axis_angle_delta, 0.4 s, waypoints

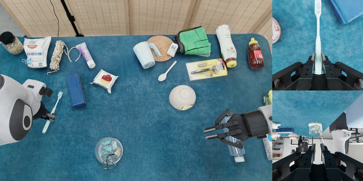R 365 -236 187, -25 88 -41, -96 -27 0, 12. L 390 373 67, -1 0 -100, -18 -98 1, 12. Camera 242 -13 828, 36 5 -93, 10 -100 -2

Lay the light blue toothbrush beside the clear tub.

right position: 0.0 0.0 0.0
left position: -0.4 -15.0 4.8; rotation: 0.00 -0.09 1.00 6.3; gripper: 0.0
